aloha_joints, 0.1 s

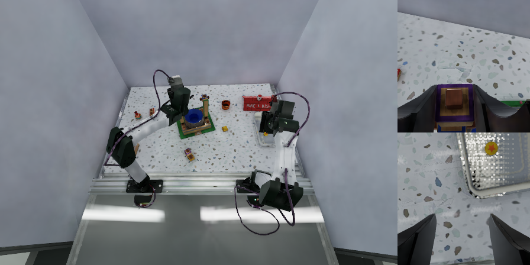R joints -15 58 62 -55 -5 -6, 243 -356 204, 63 -9 -77, -13 -99 1, 51. L joints -41 95 78 -5 -56 -16, 429 116 269, 94 29 -20, 30 -95 0, 31. Camera -208 -47 932, 51 5 -86, 1 -100 -5
[-0.714, 1.665, 1.369, -0.082, -0.983, -0.288, 0.37, -0.264, 1.013, 1.088, -0.966, -0.082, -0.108, 0.60]

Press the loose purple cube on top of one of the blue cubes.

[-0.714, 1.662, 1.344, -0.070, -0.986, -0.283, 0.00, -0.264, 1.013, 1.088, -0.966, -0.082, -0.108, 0.60]
